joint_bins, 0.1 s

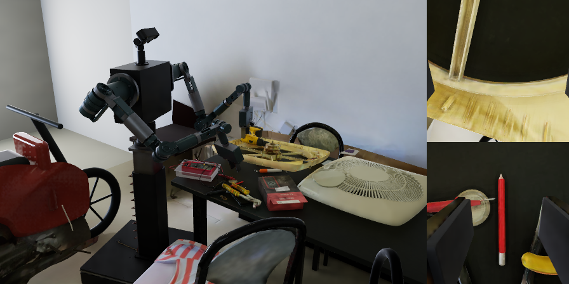R joints -44 92 34 -74 37 77 -3, 480 46 103, 23 36 -90, 85 -53 1, 38. L joints -110 -88 102 -114 -10 133 -17, 431 411 161, 0 -2 -100, 0 -100 2, 80. Camera 979 -1680 897, -32 88 -34, 94 34 0

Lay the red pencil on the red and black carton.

128 128 128 128 128 128 128 122 128 128 128 128 128 128 128 255
